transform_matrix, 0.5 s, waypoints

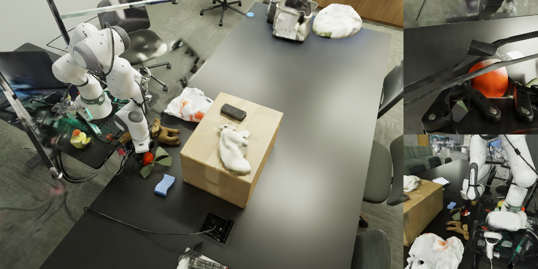R 355 -64 39, -1 -1 -100, 6 100 -1, 64. Camera 1049 -654 1341, -31 53 -79, 86 50 0
matrix: -0.998 0.061 -0.011 0.355 0.061 0.998 -0.006 -0.064 0.010 -0.006 -1.000 0.039; gripper: 0.064

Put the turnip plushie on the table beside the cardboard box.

matrix: -0.997 0.079 -0.003 0.357 0.079 0.997 0.000 -0.066 0.003 0.000 -1.000 0.040; gripper: 0.088
